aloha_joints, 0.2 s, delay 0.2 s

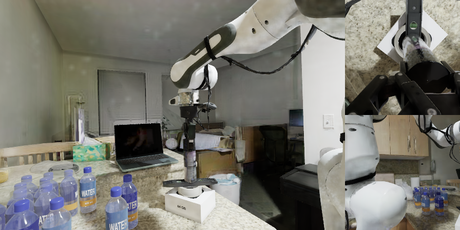R joints 14 -12 -29 -120 -5 111 -61, 482 -146 262, 1 0 -100, -76 65 -1, 51. Camera 34 399 386, 71 -71 1, -71 -71 -3
[0.241, -0.208, -0.501, -2.102, -0.092, 1.930, -1.069, 0.58]

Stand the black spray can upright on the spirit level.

[0.243, -0.202, -0.504, -2.098, -0.084, 1.923, -1.074, 1.00]
